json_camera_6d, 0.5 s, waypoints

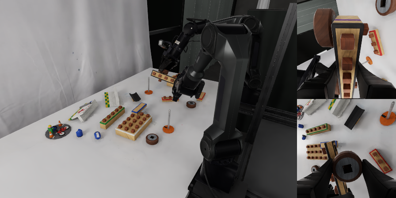R 79 -151 920, -53 81 24, 48 5 87, 51. L 150 -78 880, 4 -16 99, -35 92 16, 31. Camera 497, 0 -88 -47
{"right": {"position": [0.079, -0.151, 0.920], "rotation": [-0.697, -0.582, 0.418, 0.482, 0.052, 0.875], "gripper": 0.051}, "left": {"position": [0.150, -0.078, 0.880], "rotation": [0.937, 0.349, 0.024, -0.348, 0.923, 0.165], "gripper": 0.031}}

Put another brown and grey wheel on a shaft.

{"right": {"position": [0.080, -0.147, 0.921], "rotation": [-0.701, -0.575, 0.421, 0.484, 0.049, 0.874], "gripper": 0.070}, "left": {"position": [0.149, -0.075, 0.880], "rotation": [0.941, 0.338, 0.023, -0.337, 0.930, 0.148], "gripper": 0.000}}
